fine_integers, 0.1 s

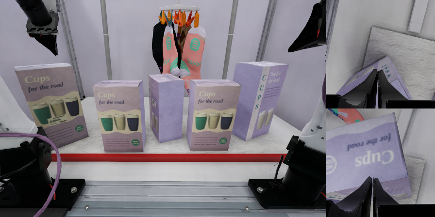R 241 -383 332, 86 36 -37, 30 -93 -21, 2. L 310 386 320, 68 16 -72, 23 -97 1, 2. Camera -250 7 338, 92 1 -39, 1 -100 0
24123,-38257,33232,-23462,-1962,-15135,161,30978,38600,31984,-28165,-3337,-11475,201

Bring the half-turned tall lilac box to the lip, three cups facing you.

24123,-38258,33221,-23466,-1939,-15114,192,30524,37539,32835,-28852,-3635,-11861,244
